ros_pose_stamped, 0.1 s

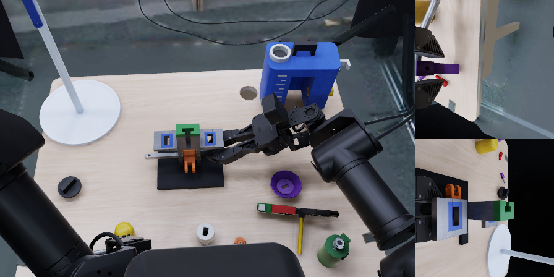R 522 -36 52, 1 88 -48, 100 -1 0, 18. L 268 231 59, 36 49 -79, -29 87 40, 35. Camera 19 0 906, 54 -3 -84, -5 -100 0
right_pose: {position: {x: 0.5223, y: -0.0362, z: 0.0516}, orientation: {x: -0.610, y: -0.606, z: -0.362, w: 0.360}}
right_gripper: {position: 0.0179}
left_pose: {position: {x: 0.2681, y: 0.2308, z: 0.0589}, orientation: {x: -0.099, y: 0.941, z: 0.238, w: 0.217}}
left_gripper: {position: 0.0348}

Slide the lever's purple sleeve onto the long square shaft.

right_pose: {position: {x: 0.5206, y: -0.0313, z: 0.0525}, orientation: {x: -0.607, y: -0.607, z: -0.363, w: 0.363}}
right_gripper: {position: 0.0000}
left_pose: {position: {x: 0.2694, y: 0.2338, z: 0.0548}, orientation: {x: -0.100, y: 0.941, z: 0.240, w: 0.217}}
left_gripper: {position: 0.0295}
